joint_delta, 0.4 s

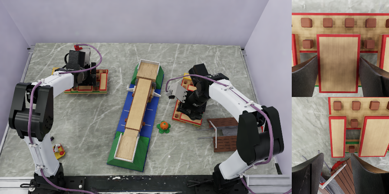R joints 15 90 62 -53 -11 -56, 278 -224 85, 11 23 -97, 95 -31 4, 46. L joints -11 109 69 -12 -6 -7, 464 243 61, 66 -1 -75, -1 -100 1, 64. Camera -189 9 974, 52 -4 -85, -2 -100 3

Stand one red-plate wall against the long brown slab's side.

R500500500500500500501 L500502497504503499460
